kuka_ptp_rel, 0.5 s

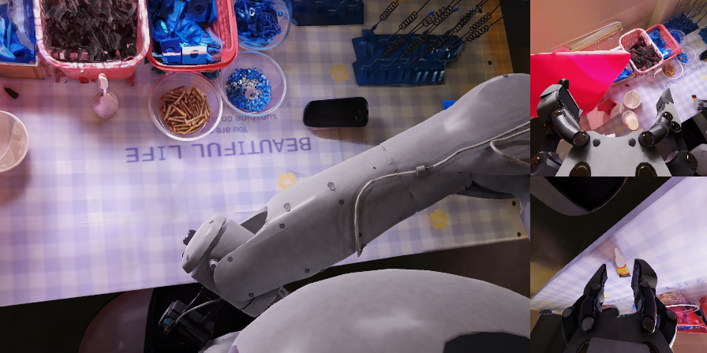R joints -9 -100 -32 -98 -34 -26 70, 166 73 26, 7 -5 -100, 55 84 0, 41. L joints 102 -53 -145 -121 11 -32 -79, 353 443 349, 76 -31 -57, -39 -92 -2, 121. Camera 141 202 846, 17 -25 -95, -3 -97 25

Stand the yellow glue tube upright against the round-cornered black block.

R: PTP_REL {A1 -0.98, A2 -0.11, A3 -1.05, A4 1.39, A5 -1.39, A6 -0.17, A7 -1.24}
R: GRIP(39.9)
